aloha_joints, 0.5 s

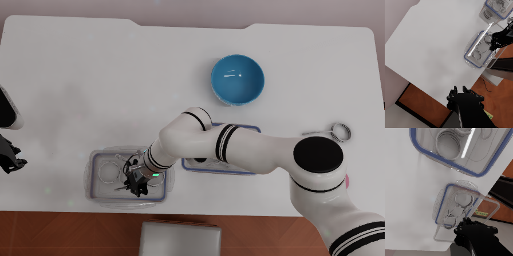R joints 72 122 28 43 102 -48 -67, 214 126 62, -23 44 -87, -93 -37 5, 5. L joints -37 -51 -31 -95 -87 56 201, 264 367 145, 0 0 -100, -81 -59 0, 25. Camera 160 -8 846, 25 -2 -97, 2 -100 3
[-0.642, -0.897, -0.533, -1.653, -1.521, 0.972, 3.516, 0.40, 1.250, 2.130, 0.488, 0.751, 1.777, -0.838, -1.164, 0.09]

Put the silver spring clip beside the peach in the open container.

[-0.642, -0.897, -0.533, -1.653, -1.521, 0.972, 3.516, 0.40, 1.254, 2.120, 0.482, 0.775, 1.771, -0.833, -1.142, 0.27]
